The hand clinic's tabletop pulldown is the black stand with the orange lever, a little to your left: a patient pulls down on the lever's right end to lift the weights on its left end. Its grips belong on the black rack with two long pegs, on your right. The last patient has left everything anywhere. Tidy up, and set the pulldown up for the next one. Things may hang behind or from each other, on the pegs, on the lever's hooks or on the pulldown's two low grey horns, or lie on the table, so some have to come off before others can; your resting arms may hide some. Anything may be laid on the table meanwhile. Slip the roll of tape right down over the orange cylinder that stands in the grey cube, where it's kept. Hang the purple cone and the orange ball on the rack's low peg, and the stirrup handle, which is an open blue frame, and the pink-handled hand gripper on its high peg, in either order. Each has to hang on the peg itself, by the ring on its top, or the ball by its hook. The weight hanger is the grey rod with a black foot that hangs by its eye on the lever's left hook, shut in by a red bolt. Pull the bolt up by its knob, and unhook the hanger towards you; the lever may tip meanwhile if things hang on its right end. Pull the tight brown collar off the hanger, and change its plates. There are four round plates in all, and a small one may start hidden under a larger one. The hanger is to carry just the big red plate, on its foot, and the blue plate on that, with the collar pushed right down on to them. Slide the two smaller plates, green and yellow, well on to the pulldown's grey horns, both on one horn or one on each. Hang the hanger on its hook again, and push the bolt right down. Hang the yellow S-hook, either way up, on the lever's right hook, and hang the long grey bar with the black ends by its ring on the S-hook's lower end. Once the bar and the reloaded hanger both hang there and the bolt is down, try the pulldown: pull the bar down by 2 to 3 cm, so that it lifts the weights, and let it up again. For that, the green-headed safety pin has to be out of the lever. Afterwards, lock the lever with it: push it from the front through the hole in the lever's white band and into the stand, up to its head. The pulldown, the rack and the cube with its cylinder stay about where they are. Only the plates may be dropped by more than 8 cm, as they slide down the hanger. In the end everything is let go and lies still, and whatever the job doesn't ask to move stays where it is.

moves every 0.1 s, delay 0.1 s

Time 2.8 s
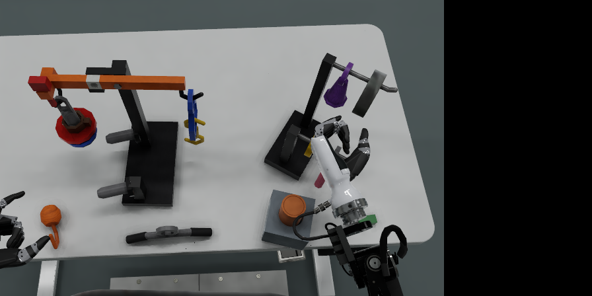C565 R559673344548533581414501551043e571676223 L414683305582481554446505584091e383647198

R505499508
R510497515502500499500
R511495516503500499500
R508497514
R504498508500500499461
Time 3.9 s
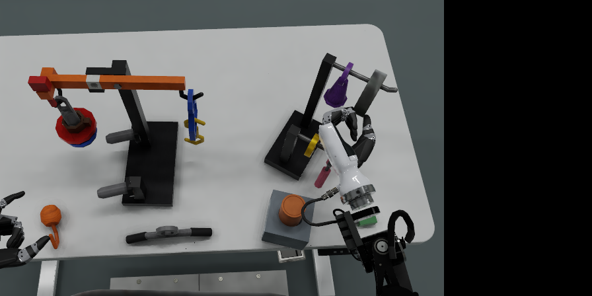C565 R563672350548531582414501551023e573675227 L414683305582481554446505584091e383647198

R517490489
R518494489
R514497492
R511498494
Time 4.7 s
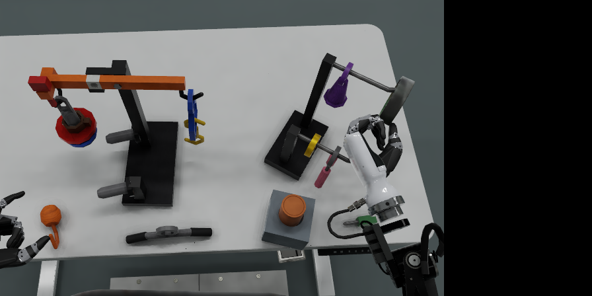C565 R573669344549531582414501551023e577672221 L414683305582481554446505584091e383647198

R507500496
R507500496
R507500496
R505500497
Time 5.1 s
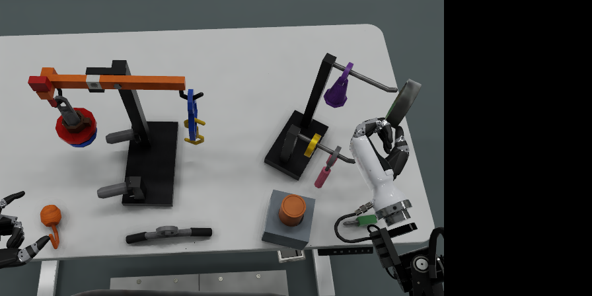C565 R576669342548531582414501551023e578671219 L414683305582481554446505584091e383647198

R502500499
hold
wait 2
R502500487503499493490
R504501474505498487490
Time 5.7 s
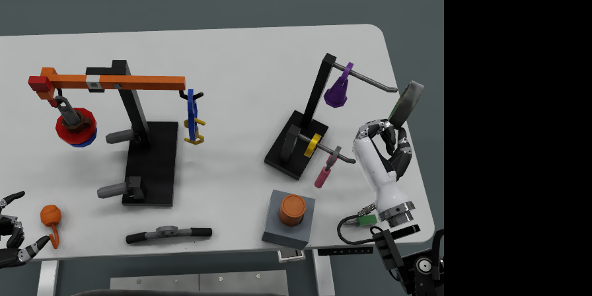C565 R576668340549527583414503550023e580668216 L414683305582481554446505584091e383647198

R500506463503492477490
R495508457502486468490
R489510462500481466490
R486510469498479467490
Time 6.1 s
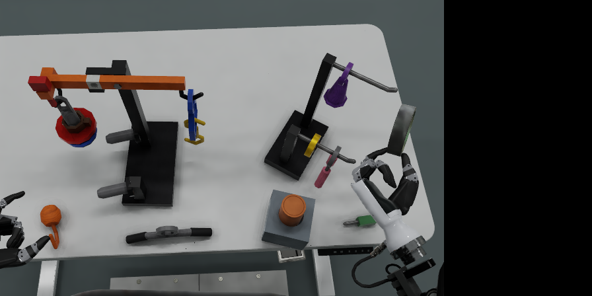C565 R573671324539505592414537535023e586658207 L414683305582481554446505584091e383647198

R483508477498478467490
R481508480498477467490
R480506484498476467490e531451516
R479505486499476467490e529447523
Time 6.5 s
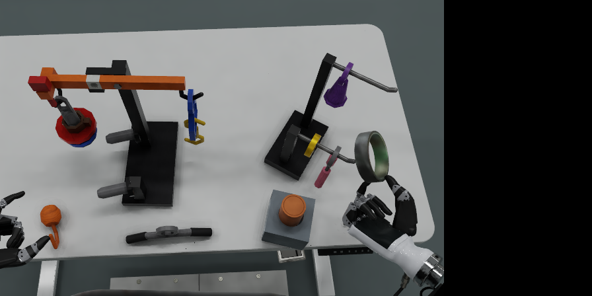C565 R566674316508498600434575507023e597642208 L414683305582481554446505584091e383647198

R475507487499475466490
R474507488500476467490
R473507489501476467490
R471507490502476467490e509454537
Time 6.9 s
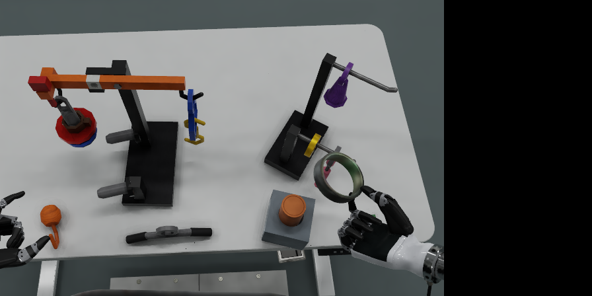C565 R555678311473504596478597490023e605624218 L414683305582481554446505584091e383647198

R471507491503479470490e505456539
R472509490502480471490
R479506493502486480490
R485503496502490487490
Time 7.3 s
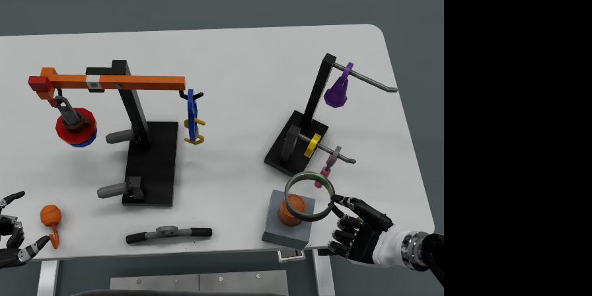C565 R545680309453515587518598493023e607610231 L414683305582481554446505584091e383647198

R494503497500496494490
R498501498
hold
hold
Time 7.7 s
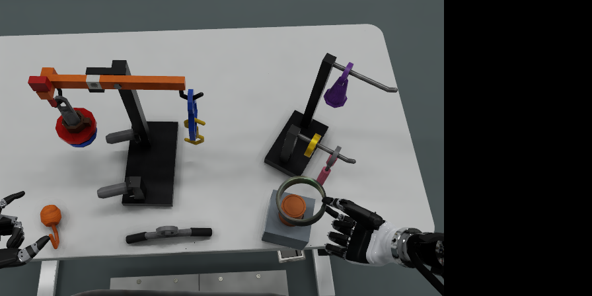C565 R544681308451518585524597494023e605604237 L414683305582481554446505584091e383647198

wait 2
R499509500499501501490
R498518500498501502490
R501526498
R502526497
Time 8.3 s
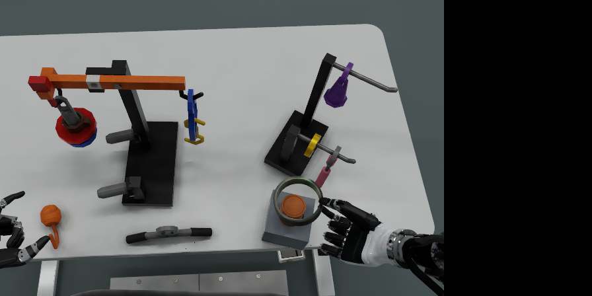C565 R543686309452517586521597492023e603600244 L414683305582481554446505584091e383647198

R501517498
R500513499
R500512501
R500509500
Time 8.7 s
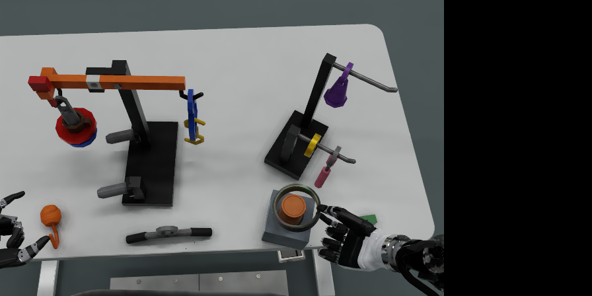C565 R544692308451518585522597492023e600599253 L414683305582481554446505584091e383647198

R500508500
R500507501
R500508500
R500506500
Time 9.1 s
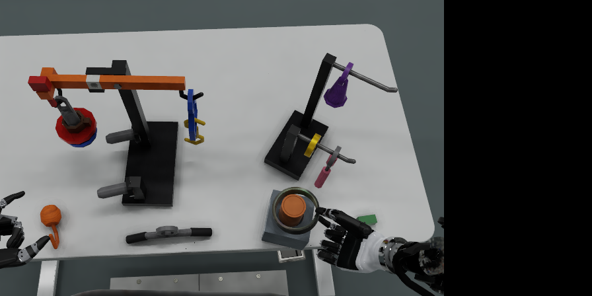C565 R544695308451519585522597491023e599600257 L414683305582481554446505584091e383647198

R500506501
R500506501
R500507501
R499504501500500500528
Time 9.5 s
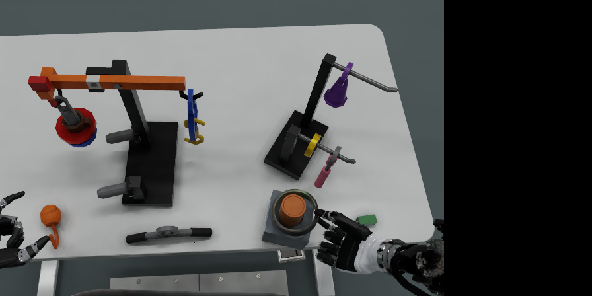C565 R544698308451519585522597491023e598601259 L414683305582481554446505584091e383647198

R499501501500500500528
R500500501501500500518
R500500501501500500506
hold
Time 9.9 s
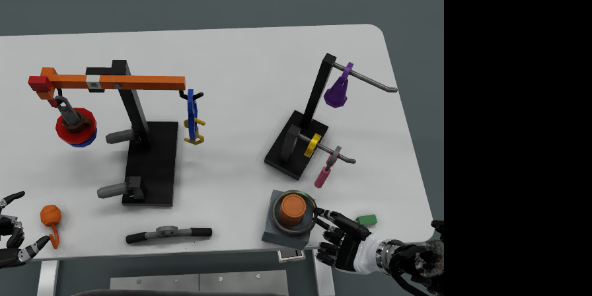C565 R544699308451518585522597492040e598602260 L414683305582481554446505584091e383647198

hold
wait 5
Re508506489
Re515514478
Re512512481
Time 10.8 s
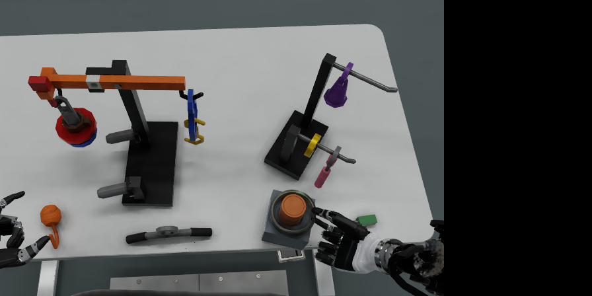C565 R543698308450518585522597493040e599603258 L414683305582481554446505584091e383647198

R503500500
hold
hold
hold
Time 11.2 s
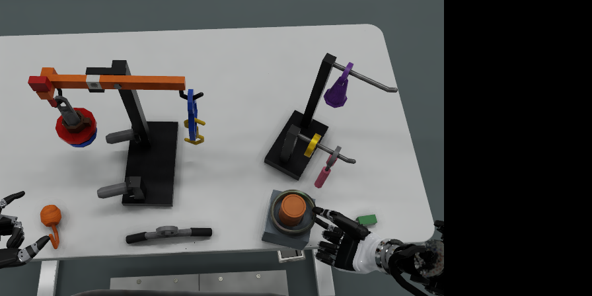C565 R544698308451518585522597492040e602605253 L414683305582481554446505584091e383647198

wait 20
R508498495
R516496490
R522493498507498496507
R523490509514495492507e503495486
R519488525523491488513e497494506
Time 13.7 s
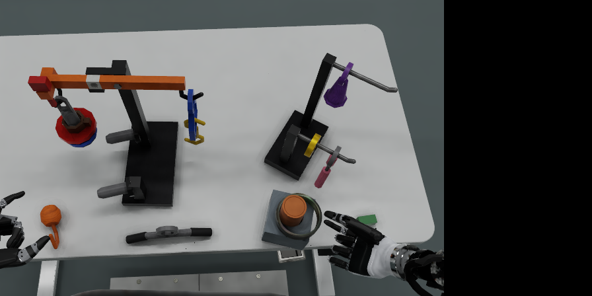C565 R550696307449515585527596499043e603605248 L414683305582481554446505584091e383647198

R514487535530487485511
R510489538532485484515
R511492536531486483511
R509493533528487484508e486507533
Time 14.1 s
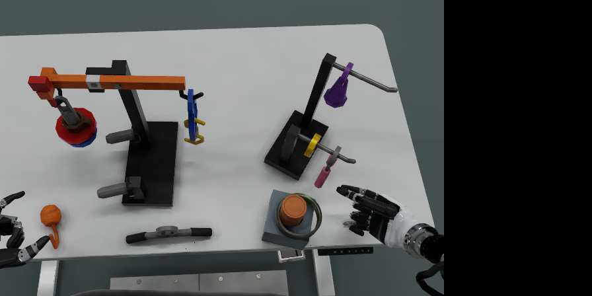C565 R558690323433491574545574550059e600604256 L414683305582481554446505584091e383647198

R509494530525488486505e477505542
R505497520517491490500
R502500512510493493500
R500501505504497497500
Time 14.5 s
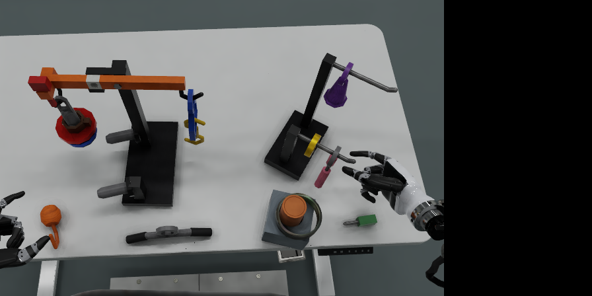C565 R561688332423484562547552571061e595606267 L414683305582481554446505584091e383647198

R501501502
hold
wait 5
R495502502500500500500
R491503504
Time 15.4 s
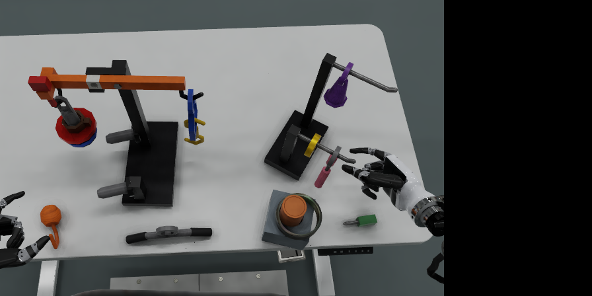C565 R561688333422486561548550572061e593606269 L414683305582481554446505584091e383647198

R489503503
R491502503
R494501502
R495499501
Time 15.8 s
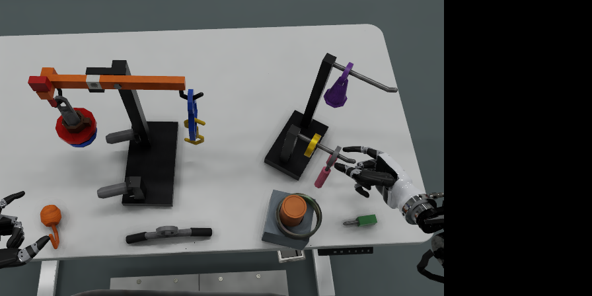C565 R557689334422486561548550572061e592606271 L414683305582481554446505584091e383647198

R497499500
hold
hold
hold
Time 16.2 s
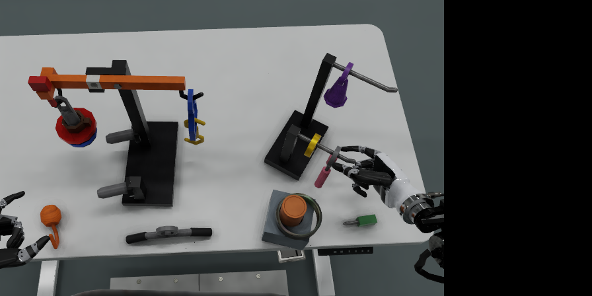C565 R557689334422486561547550573061e592606271 L414683305582481554446505584091e383647198

R509497497500500500507
R518495493500500500507
R521495494500501499505
R516496496e516500478
R508498498e513502482
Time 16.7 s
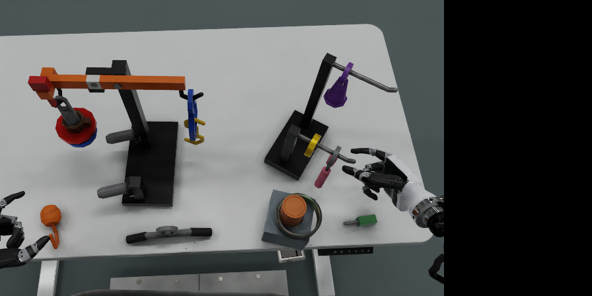C565 R561688332421486560547550573065e594605268 L414683305582481554446505584091e383647198

R507498501
R502500500
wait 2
R503498500e501499498
R509493501502500498500e504497493
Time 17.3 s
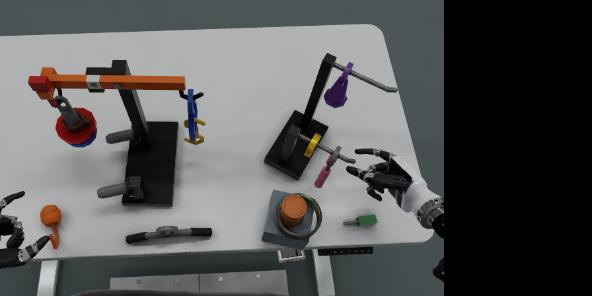C565 R563687332422486561547550573065e597605263 L414683305582481554446505584091e383647198

R517486502505500496500e507495486
R525481502507501494500e510493479
R532476501509501493500e512493472
R536474499510501492500e513495466
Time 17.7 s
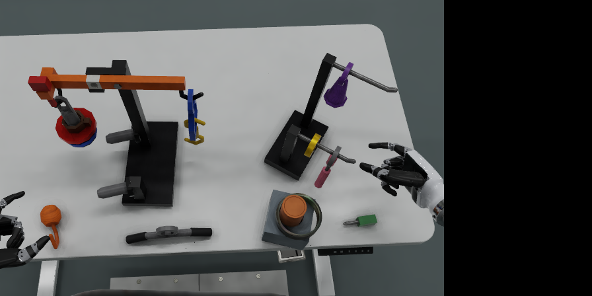C565 R571680332420487558550539577065e600604255 L414683305582481554446505584091e383647198

R540474496510502492500e514498460
R541477492510503492500e514504455
R541482488510504492500e513511452
R538489485510505493500e510520451
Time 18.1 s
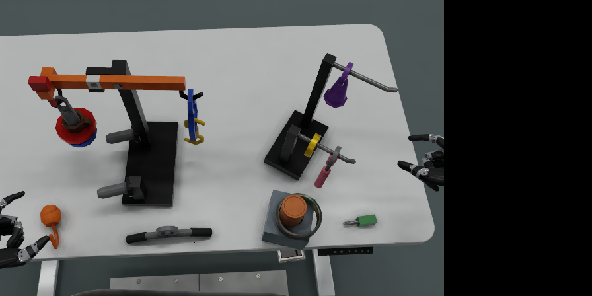C565 R586671328419489558555521581065e605606239 L414683305582481554446505584091e383647198

R534498482509506494500e507528453
R524507483509505496500e504539455
R515514486508504497500e500546461
R504522491506503499500e495551469
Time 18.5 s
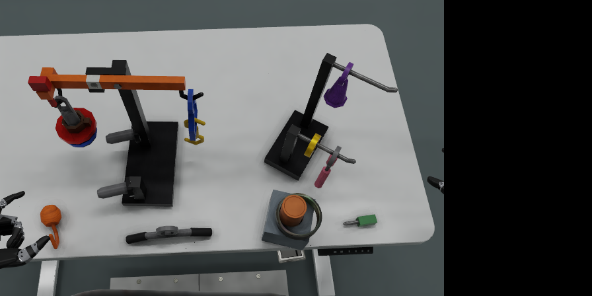C565 R595674321421491561560507580065e606619222 L414683305582481554446505584091e383647198

R493528495505502501500e490555477
R482531500504501502500e486556485
R472531506504499503500e483554493
R464528511504498503500e480551501
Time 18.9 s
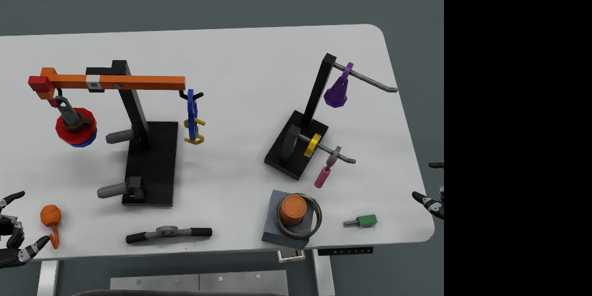C565 R591684320421488560561503579065e602637215 L414683305582481554446505584091e383647198

R459525514504497503500e479547506
R457520515504496503500e479541509
R458516514503496503500e480534510
R463511513502496502500e483526510
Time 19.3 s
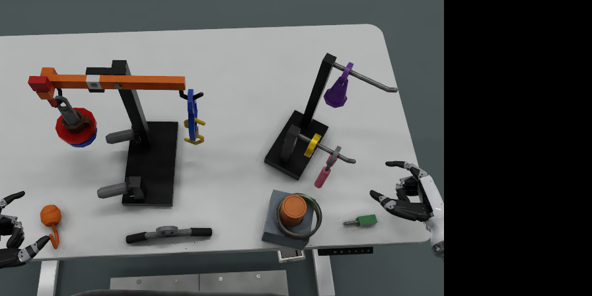C565 R575694325419483555556500583065e594654217 L414683305582481554446505584091e383647198

R472507510501497502500e487519509
R483504506e492511506
R492502502e496505503
R497501501
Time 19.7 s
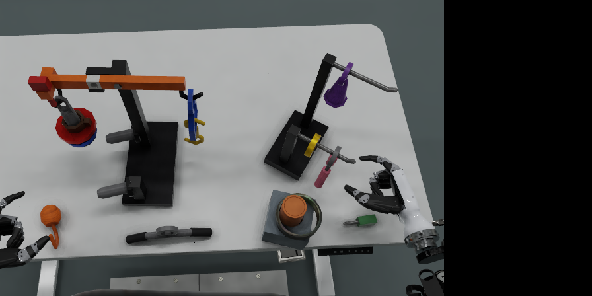C565 R565697329417481553554500584065e590661220 L414683305582481554446505584091e383647198

hold
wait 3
R491504504500499500505
R483507509501499500505
R479508511501500500505
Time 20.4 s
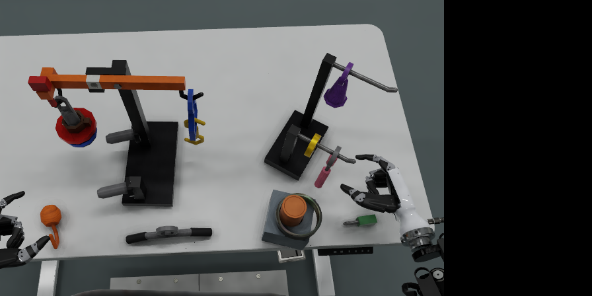C565 R563698330417481552553499585067e589663221 L414683305582481554446505584091e383647198

R480507511
R483506509
R487505508
R493503504500500500460
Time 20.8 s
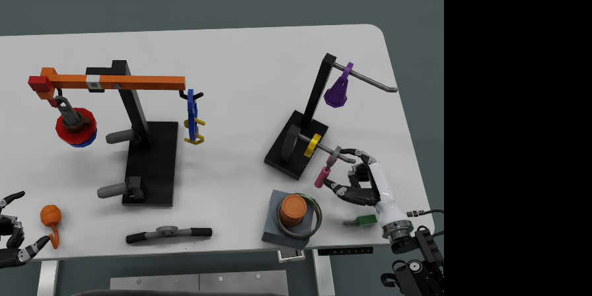C565 R555701335417481552553499585068e585666225 L414683305582481554446505584091e383647198

R498501501500500500460
R500500500500500500460
R500500500500500500460
R500500500500500500460
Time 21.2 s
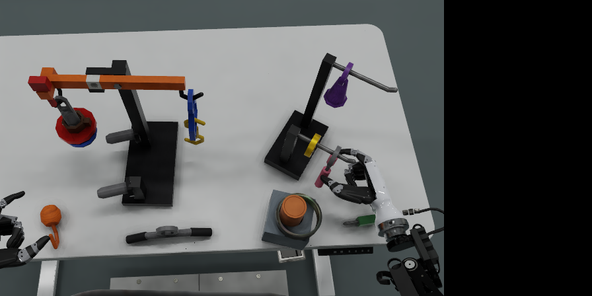C565 R555701335417481552553498585057e585667225 L414683305582481554446505584091e383647198

R503494498
R505488497
R513490492
R517495490
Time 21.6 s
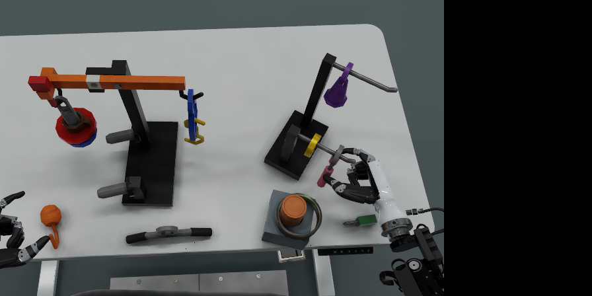C565 R556698334417480552553499585057e586666224 L414683305582481554446505584091e383647198

R515499492
R512499494
R511499494
R511499494
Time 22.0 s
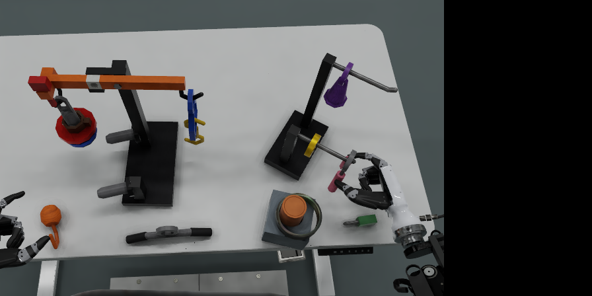C565 R561697331417481552553499585057e588663221 L414683305582481554446505584091e383647198

R509499495
R508500496
R507500496
R507499496
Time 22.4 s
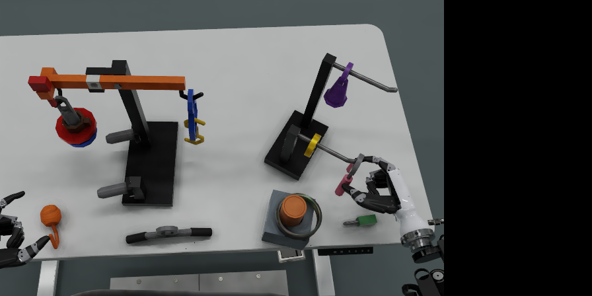C565 R564697329417481552553499585057e589662220 L414683305582481554446505584091e383647198

R508499496
R506500497
R503500499
hold
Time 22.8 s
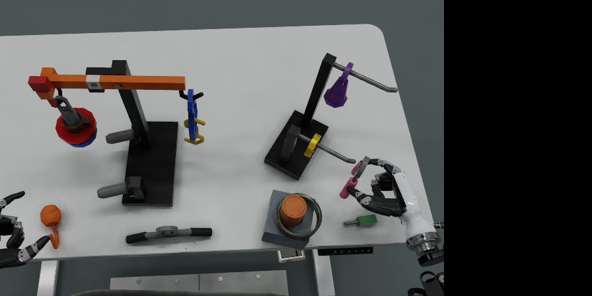C565 R566697328417481552553499585057e591660220 L414683305582481554446505584091e383647198

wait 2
R509502500498496492490
R517505501496493483490
R523507503495491474490
R523509504495489470490
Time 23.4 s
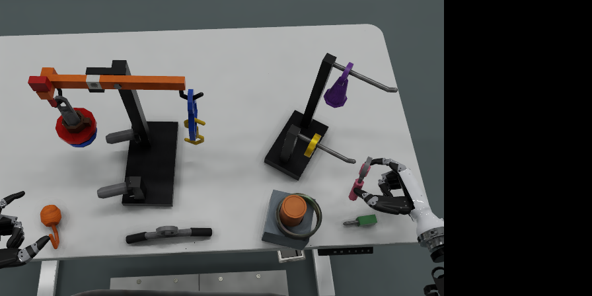C565 R571699328412497547547494588057e594656222 L414683305582481554446505584091e383647198

R521509505494488466490
R519510506494488463490
R512508507494487462490
R508509508493488462490
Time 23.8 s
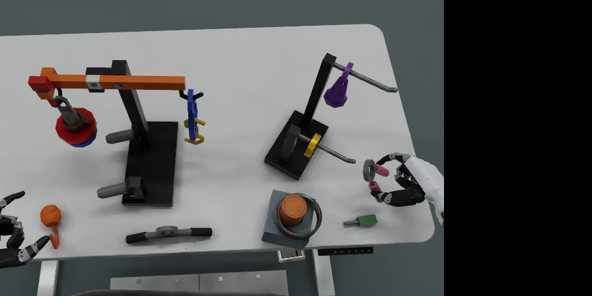C565 R580704329416546530526485595057e601646229 L414683305582481554446505584091e383647198

R503509509494489462490
R499510510494489463490
R493511512494489464490
R490511514494490465490
